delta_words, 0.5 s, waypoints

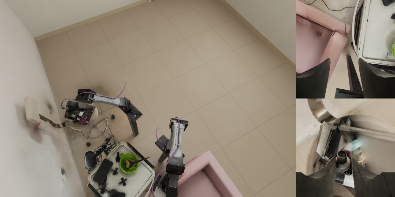R -730 1535 569, -79 62 4, 7 3 100, 26. L 72 1098 -58, -38 76 -53, -83 -2 56, 48. Camera 1342, 0 91 42, 100 0 0

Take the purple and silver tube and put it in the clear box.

R left 2 down 69 away 13 tipaway 1 cw 4 close 26 L right 0 tipaway 0 open 1
